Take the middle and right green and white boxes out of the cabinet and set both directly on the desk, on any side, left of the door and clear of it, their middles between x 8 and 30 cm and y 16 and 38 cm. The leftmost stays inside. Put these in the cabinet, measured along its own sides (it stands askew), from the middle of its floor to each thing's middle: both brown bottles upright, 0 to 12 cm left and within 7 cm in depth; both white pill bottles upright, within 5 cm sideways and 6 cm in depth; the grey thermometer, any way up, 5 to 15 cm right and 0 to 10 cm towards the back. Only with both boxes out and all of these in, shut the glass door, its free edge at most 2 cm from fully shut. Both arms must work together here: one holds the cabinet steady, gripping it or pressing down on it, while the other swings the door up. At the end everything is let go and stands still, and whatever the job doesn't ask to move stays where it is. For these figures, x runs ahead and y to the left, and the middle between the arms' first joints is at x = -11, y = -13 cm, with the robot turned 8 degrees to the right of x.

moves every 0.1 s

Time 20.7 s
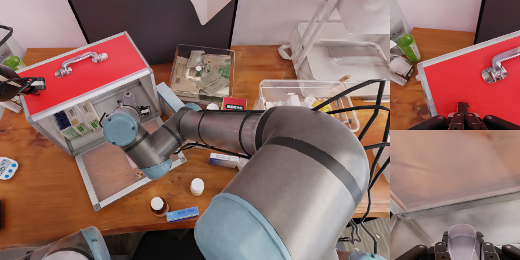C563 R448679361484577562403500475038 L401627342492587548599501515000

R496511521 L500503498
R496511521 L500502498
R496512521 L500502498
R496512519 L500503498
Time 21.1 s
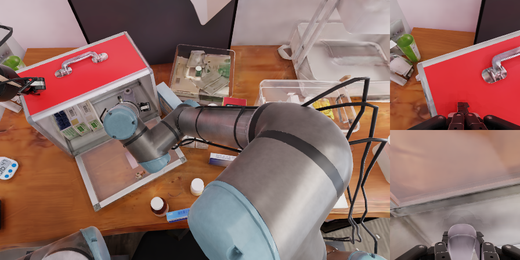C563 R447682366484577562403500475038 L401627342492587548599501515000

R496512518 L500503498
R497511514 L500503498
R499511510 L500503498
R500508506 L500503498
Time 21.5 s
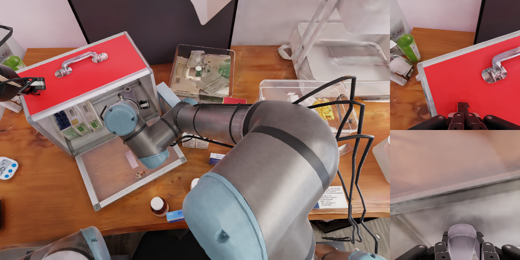C563 R446684370484577562403500475038 L401627342492587548599501515000

R500506504 L500503498
R501504503500500500514 L500502498
R501502502500500500511 L500502498
R501502501500500500511 L500503498
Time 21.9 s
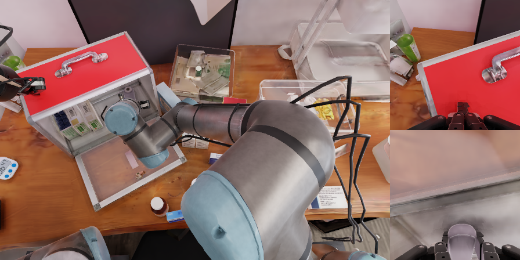C563 R446685370484577562403500475040 L401627342492587548599501515000

R501501501500500500511 L500503498
R503493494500500500508 L500503498
R504484487 L500503498
R507473478 L500502498
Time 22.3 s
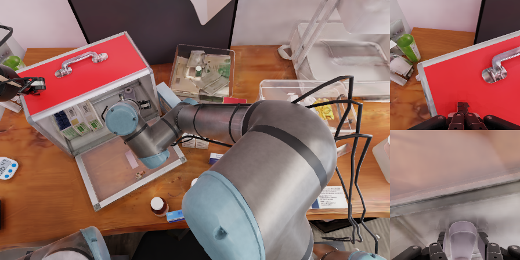C563 R447684369484577562403500475049 L401627342492587548599501515000

R508463471 L500503498
R508462469 L500503498
R508463469 L500503498
R506472477 L500503498
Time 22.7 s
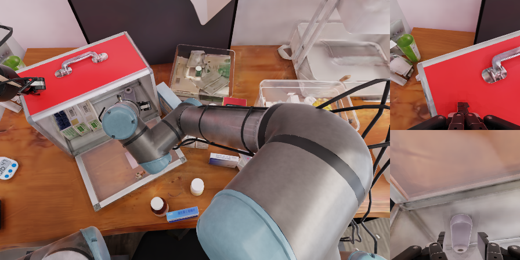C563 R449676363484577562403500475049 L401627342492587548599501515000

R504481484 L500502498
R502489490 L500502498
R501494494 L500503498
R500496497 L500503498
